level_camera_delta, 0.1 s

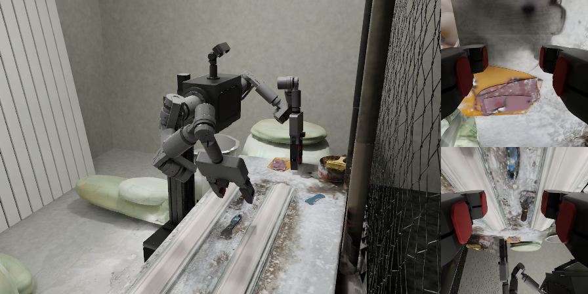R 63 732 1428, 25 78 57, -91 0 41, 106. L 421 828 1983, 4 99 -15, -40 -12 -91, 106. Base. Head 8 52. Camera 853, 0 34 94, 100 0 0

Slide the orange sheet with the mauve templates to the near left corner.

R500500500500500500499 L500500500500500500499 B499500500 E500500
